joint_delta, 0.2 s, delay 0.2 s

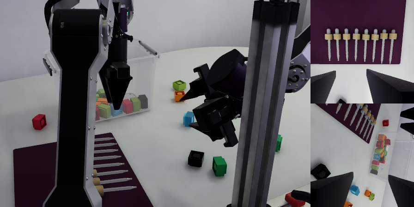R joints 75 81 36 -3 50 -55, 214 -27 151, 85 22 -49, 45 20 87, 52. L joints -31 120 111 -91 -1 -114, 307 102 163, -13 11 -98, 98 -14 -15, 44. Camera -355 355 518, 79 -42 -46, -47 -88 0

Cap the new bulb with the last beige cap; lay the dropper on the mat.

done
